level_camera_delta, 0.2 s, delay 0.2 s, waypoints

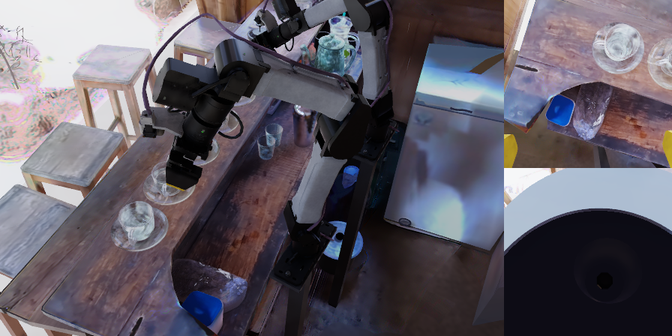R 31 820 1431, -58 64 50, 66 1 75, 93. L -139 602 617, -47 88 4, 6 -1 100, 94. Camera 1080, 0 71 71, 100 0 0

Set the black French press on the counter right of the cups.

R519482486501501500501 L500500500499501500501
